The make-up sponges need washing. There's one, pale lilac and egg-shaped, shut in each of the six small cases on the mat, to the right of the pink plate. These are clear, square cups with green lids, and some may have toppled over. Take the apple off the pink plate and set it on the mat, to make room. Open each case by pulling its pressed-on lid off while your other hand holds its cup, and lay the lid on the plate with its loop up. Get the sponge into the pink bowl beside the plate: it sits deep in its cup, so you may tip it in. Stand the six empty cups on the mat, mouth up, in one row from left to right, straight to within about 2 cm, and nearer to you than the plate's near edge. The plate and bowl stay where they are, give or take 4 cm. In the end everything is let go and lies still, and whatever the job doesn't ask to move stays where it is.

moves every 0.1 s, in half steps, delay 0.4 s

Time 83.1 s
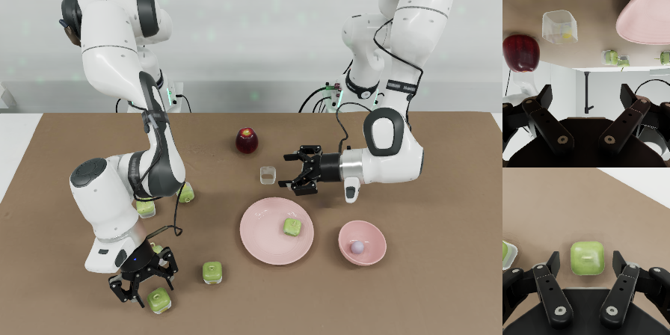C553 R449705308525589463416501446068e419612444 L520690389410539520478500402088e604592469

R498508496494494500500
R498504496494494500500
R498500496496496498500
R498498496496496498500
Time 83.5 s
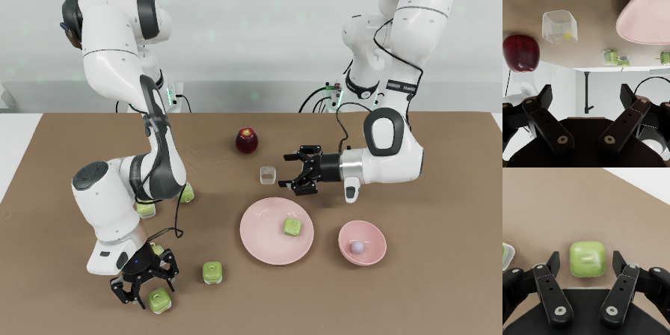C553 R449707308525589462415501447068e419612443 L520690389410539520478500402088e604592469

hold
hold
hold
hold
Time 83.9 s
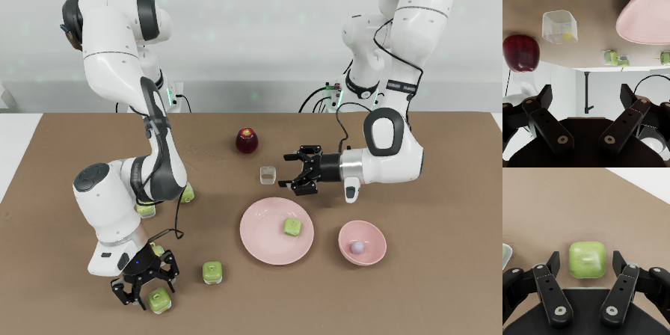C553 R449708308525589462416501446068e419613443 L520690389410539520478500402088e604592469

hold
hold
hold
hold
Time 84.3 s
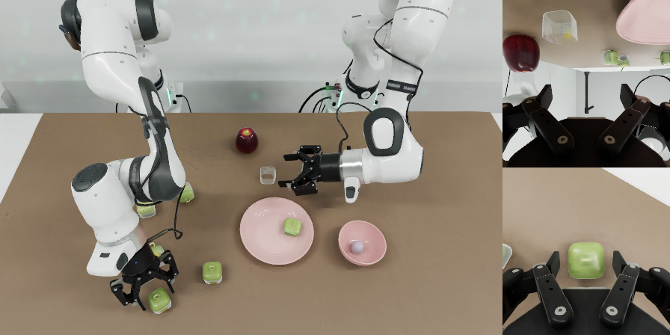C553 R449708307526589462416501445068e418613443 L520690389410539520478500402088e604592469

hold
hold
hold
R500500504500500502460
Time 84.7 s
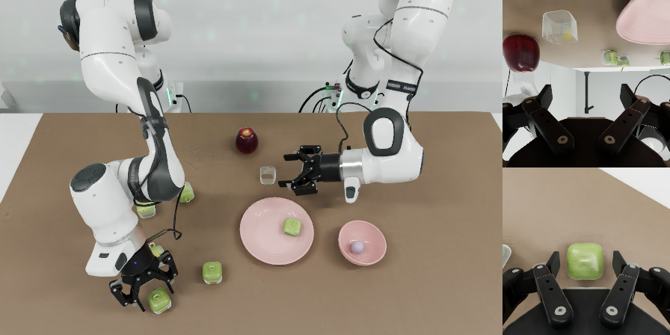C553 R449708307526588461417501445068e418613442 L520690389410539520478500402088e604592469

R500500504500500500460
R500500502500500500460
R500498502500500500471
R500498502500500500475
R500498502500500500475
R500498502500500500475
